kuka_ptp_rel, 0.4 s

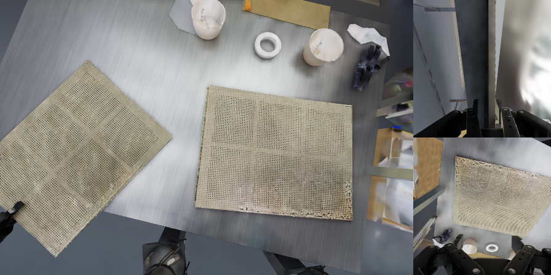R joints 44 -127 110 -95 -71 -41, 372 -228 423, 47 13 -87, -29 96 -2, 88. L joints 161 -23 59 -36 -151 -90, 121 856 3, 86 -52 1, -1 0 100, 33. Camera 435 231 686, 12 -2 -99, 20 -98 4

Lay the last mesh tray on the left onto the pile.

L: PTP_REL {A1 -0.19, A2 -0.11, A3 0.27, A4 -0.16, A5 -0.19, A6 0.00}
L: GRIP(33.8)
